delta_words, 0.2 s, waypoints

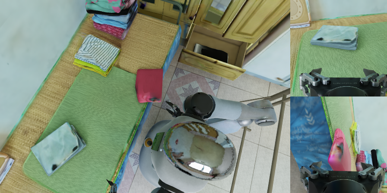R 152 1169 306, -72 30 63, -13 -94 30, 99. L -255 1054 -205, -66 58 48, 60 2 80, 103. Camera 1233, 0 95 30, 100 0 0

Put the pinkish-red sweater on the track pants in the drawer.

R left 12 down 21 away 10 tipaway 7 ccw 1 tipleft 2 open 1
